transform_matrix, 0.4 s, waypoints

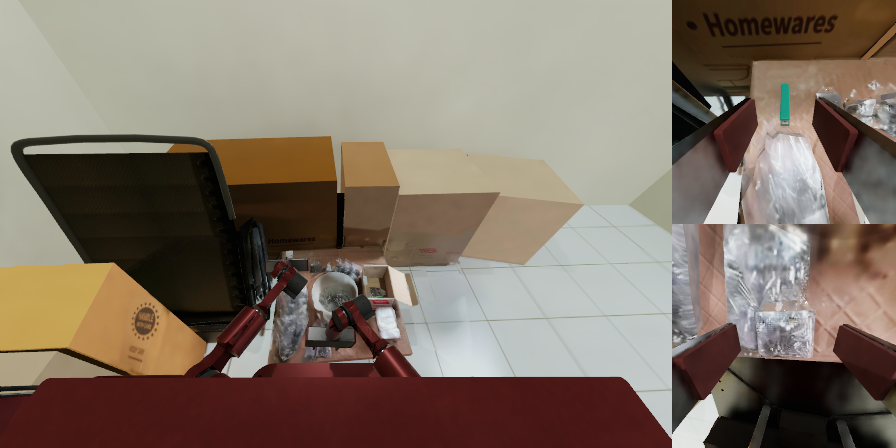R 373 36 41, 7 17 -98, 2 -99 -17, 78. L 672 185 135, 63 4 -77, 6 -100 -1, 46. Base. Camera 93 0 949, 71 0 -70, 0 -100 0
right matrix: 0.998 0.021 0.066 0.373 0.010 -0.986 0.169 0.036 0.068 -0.168 -0.983 0.041; gripper: 0.078
left matrix: 0.773 0.057 0.632 0.672 0.040 -0.998 0.041 0.185 0.633 -0.007 -0.774 0.135; gripper: 0.046
base: 0.000 0.000 0.000

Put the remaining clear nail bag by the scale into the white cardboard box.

right matrix: 0.998 0.032 0.062 0.371 0.021 -0.986 0.168 0.036 0.066 -0.166 -0.984 0.036; gripper: 0.067
left matrix: 0.772 0.057 0.633 0.672 0.040 -0.998 0.042 0.185 0.634 -0.007 -0.773 0.135; gripper: 0.045
